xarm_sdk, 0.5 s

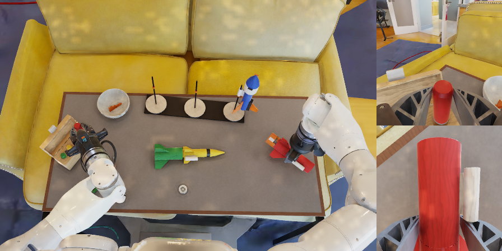R 428 -369 261, -14 5 -99, -80 58 14, 42. L 458 391 336, 75 56 -35, 59 -80 0, 23. Camera -14 3 1459, 41 0 -91, 5 -100 2
right.set_servo_cartesian([428.0, -368.7, 260.7, 171.9, -2.1, -125.9])
right.set_gripper_position(442)
left.set_servo_cartesian([458.2, 390.8, 335.6, -179.9, -69.7, 36.3])
left.set_gripper_position(247)

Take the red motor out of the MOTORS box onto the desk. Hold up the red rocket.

right.set_servo_cartesian([429.6, -372.4, 262.4, 172.1, -2.2, -126.1])
right.set_gripper_position(0)
left.set_servo_cartesian([448.0, 342.4, 351.6, -173.7, -60.6, 12.9])
left.set_gripper_position(0)
